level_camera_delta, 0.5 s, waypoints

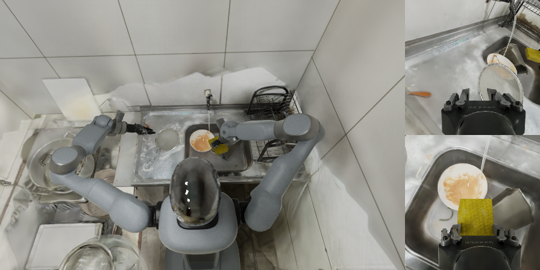R 83 1158 657, -14 95 27, 90 0 43, 65. L -315 1140 749, 72 64 28, 59 -35 -73, 39. Camera 1344, -1 85 53, 100 1 0

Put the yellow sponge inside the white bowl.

R411553593500499500493 L500500500500500500501
